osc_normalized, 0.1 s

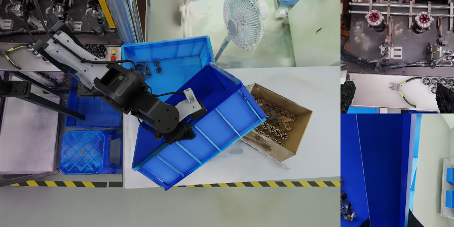R -255 -624 340, -30 -72 -63, -75 -23 62, 14. L 276 272 320, 48 1 -88, 1 -100 -1, 94. Camera -298 -542 851, 20 -4 -98, -1 -100 4

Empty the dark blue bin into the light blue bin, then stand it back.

[0.129, -0.019, 0.093, -0.102, 0.037, 0.089, 1.00, 0.000, 0.000, 0.000, 0.000, 0.000, 0.000, -1.00]
